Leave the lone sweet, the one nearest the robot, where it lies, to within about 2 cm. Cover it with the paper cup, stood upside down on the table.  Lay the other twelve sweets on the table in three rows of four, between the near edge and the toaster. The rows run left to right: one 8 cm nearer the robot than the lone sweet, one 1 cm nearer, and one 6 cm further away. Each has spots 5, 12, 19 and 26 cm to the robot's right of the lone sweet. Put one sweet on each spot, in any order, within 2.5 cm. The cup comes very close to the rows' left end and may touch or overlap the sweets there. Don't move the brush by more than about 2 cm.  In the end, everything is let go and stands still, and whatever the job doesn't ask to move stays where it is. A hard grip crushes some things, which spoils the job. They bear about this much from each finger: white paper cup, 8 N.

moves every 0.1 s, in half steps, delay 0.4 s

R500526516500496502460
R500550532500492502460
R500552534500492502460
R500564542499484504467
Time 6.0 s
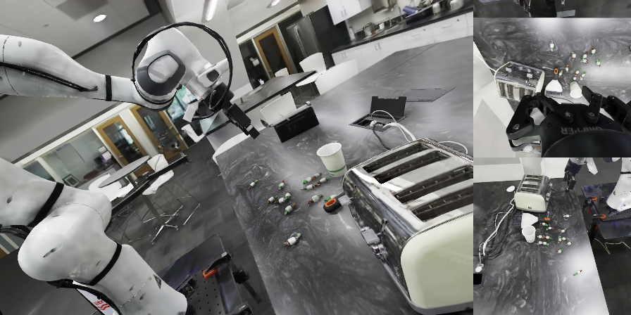C518 R494546408524597497479508597088e377448356

R502570547497478506477
R503578553497472508487
R507558539497478506500
R509560541497476506500
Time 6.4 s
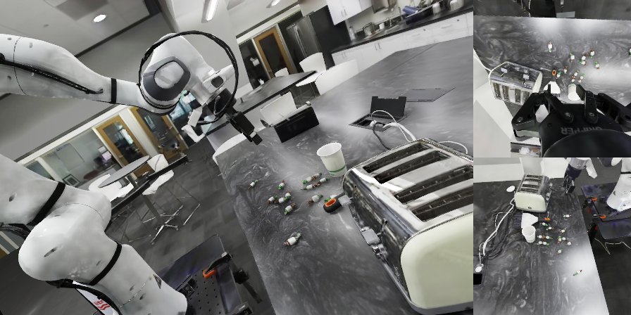C518 R493553412522597498475508597056e382447358

R512562546497472506500
R513570556497468506500
R512554546499476506500
R514560548499474506500
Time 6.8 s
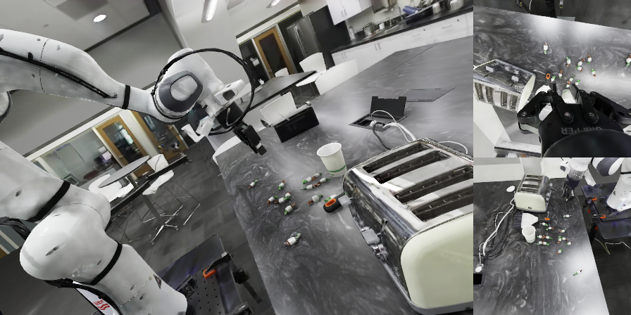C518 R492563418518598499465507593042e390447361

R516562550499472506500
R513572558497468508500
R512556546497476506500
R514560550499476506500
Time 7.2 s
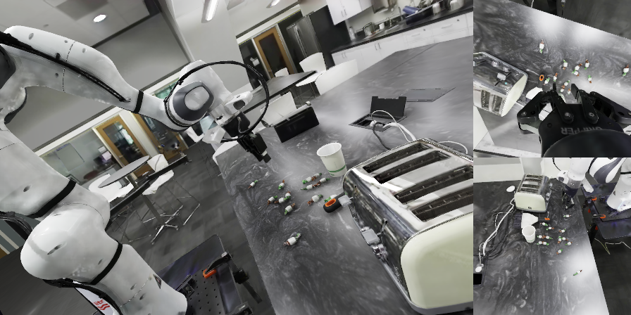C518 R491572423515599500455507589042e397448364

R515564552499472506500
R515574558499468506500
R514558548499476506500
R514564550499474506500
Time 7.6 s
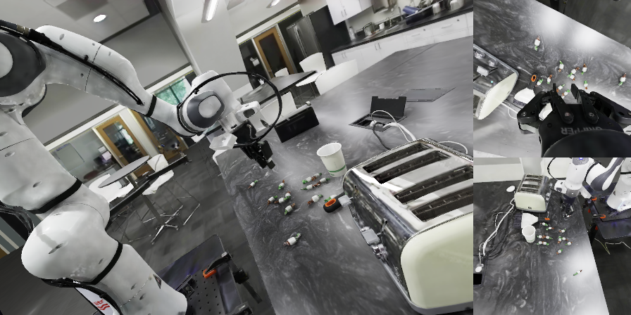C518 R491581429511599500444506583042e407450368

R515566552499472506500
R515574558499468506500
R514558548499476506500
R514560548499476506500
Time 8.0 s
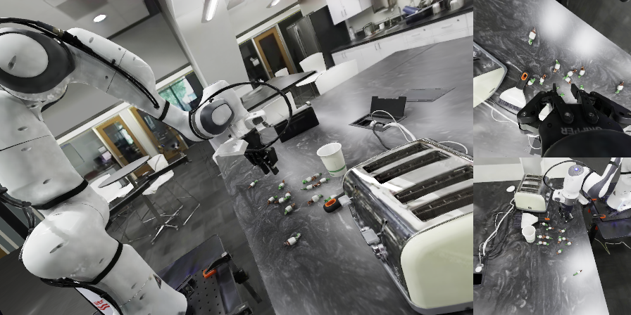C518 R491590435507600501435504576042e416454373

R516558545499474506500
R515556542499474506500
R513552540499476504500
R514536530499482504500
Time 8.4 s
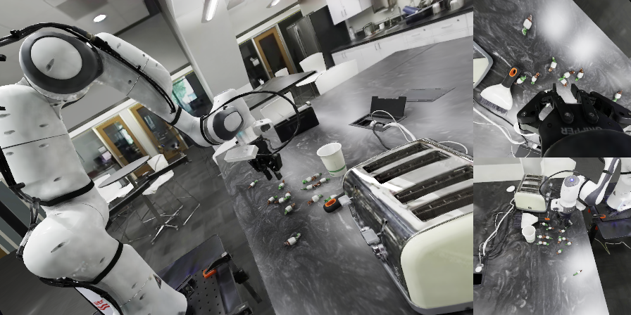C518 R490601442503600500425502566042e426460378

R513530526500488502500
R514524520500492500500
R512522518
R510520515
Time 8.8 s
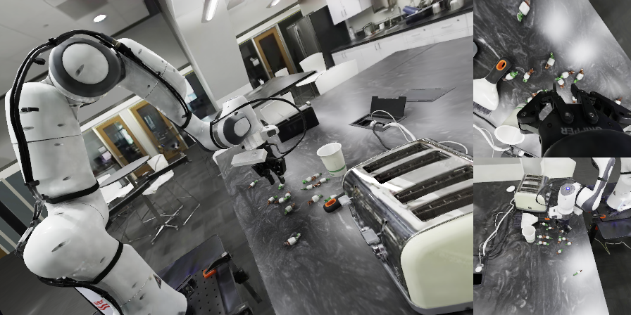C518 R490608446500600500419500559042e431464381

R512520514
R512520514
R515522512
R515518510
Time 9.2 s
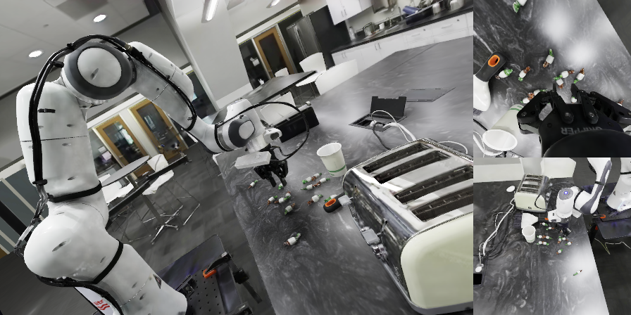C518 R491611448499600500418499557042e435467383

R515512508
R515506506
R515502506
R516502504
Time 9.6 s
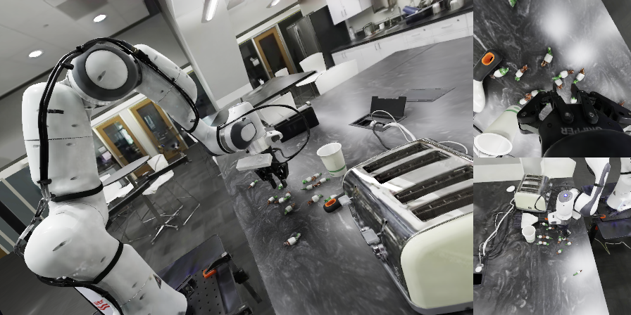C518 R490614449498600500417499556042e436469384

R512502504
R510502503
R508502503
R508502501
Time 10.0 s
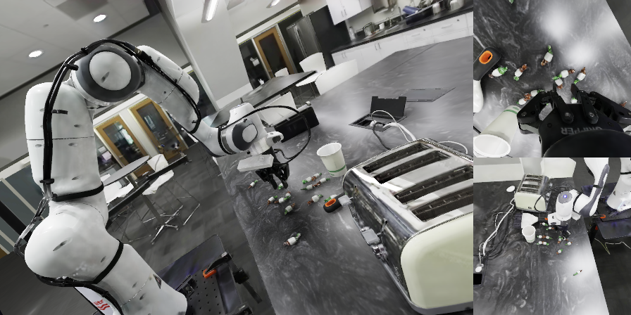C518 R491615450499600500417499555042e437470384

R508502501
R508502501
R508502501
R508502501
R506502503
R504502503
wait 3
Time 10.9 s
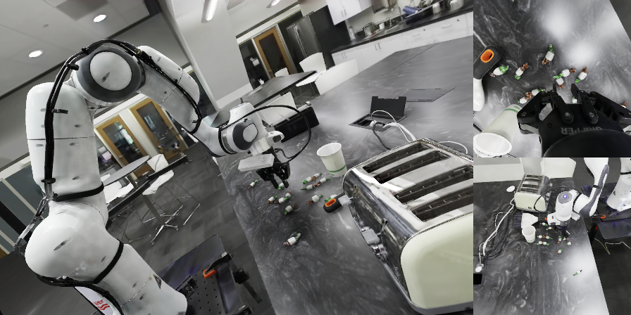C518 R492615450499600500417500555042e437470385

hold
R502512500500504500500
R504526501500508500500
R504540501500510500500
R504548501500510500500
R506550503500506500500
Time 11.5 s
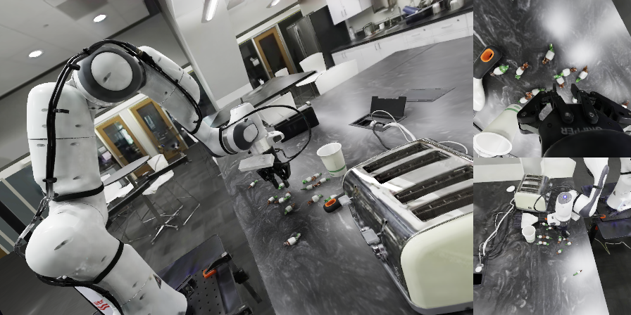C518 R492615450500600500417500556042e437470385

R506548503
R507540505
R505532505
R506518503500502500460
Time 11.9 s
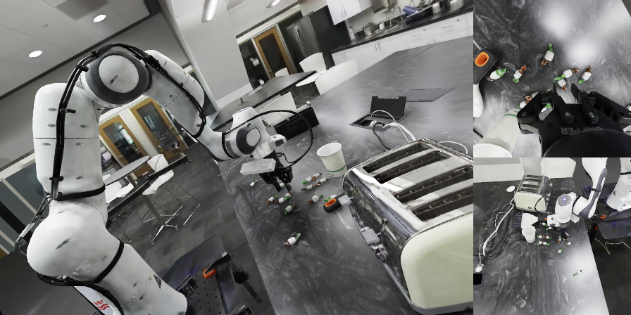C518 R493620450500600500419500559042e439473387

R504508503500502500460
R502502502500500500461
R502498502500500500471
R500500500500500500474
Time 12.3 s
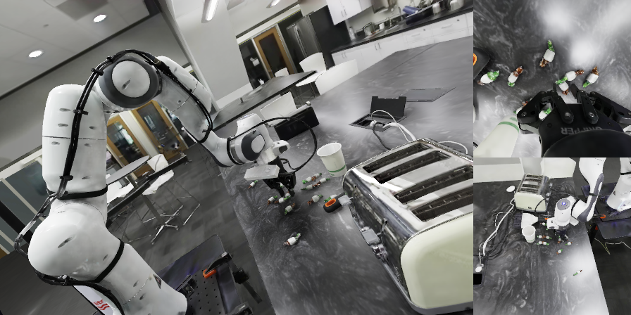C518 R493626450500600500420500560041e442477389

R500500500500500500474
R500500500500500500474
hold
hold
